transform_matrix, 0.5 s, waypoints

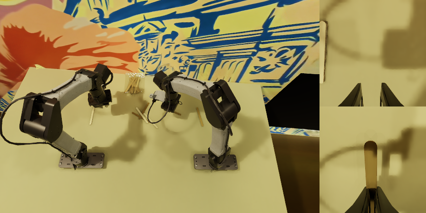R 256 -102 54, -2 -4 -100, 91 -41 -1, 8. L 256 231 87, 5 1 -100, 24 -97 0, 21. Camera -192 -32 925, 47 -2 -88, 1 -100 2
right matrix: 0.413 0.911 -0.022 0.256 0.910 -0.413 -0.036 -0.102 -0.042 -0.005 -0.999 0.054; gripper: 0.008
left matrix: 0.970 0.241 0.046 0.256 0.240 -0.971 0.012 0.231 0.048 0.000 -0.999 0.087; gripper: 0.021

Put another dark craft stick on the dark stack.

right matrix: 0.802 0.597 -0.010 0.249 0.596 -0.802 -0.043 -0.176 -0.034 0.028 -0.999 0.070; gripper: 0.006
left matrix: 0.800 0.600 -0.006 0.268 0.600 -0.800 0.011 0.087 0.002 -0.012 -1.000 0.101
